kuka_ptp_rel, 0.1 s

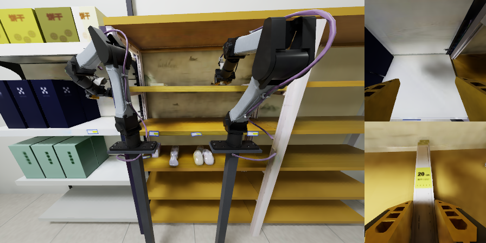R joints 0 48 58 -44 1 1, 272 -233 282, 84 -1 -54, -2 -100 -1, 35. L joints 64 90 73 -40 48 48, 272 510 209, 83 0 -56, 1 -100 1, 93. Camera -445 -4 264, 95 2 -31, 1 -100 -2

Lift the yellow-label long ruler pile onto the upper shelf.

R: PTP_REL {A1 -0.08, A2 0.06, A3 0.04, A4 -0.04, A5 -0.12, A6 0.03}
R: GRIP(0.0)
L: GRIP(93.0)
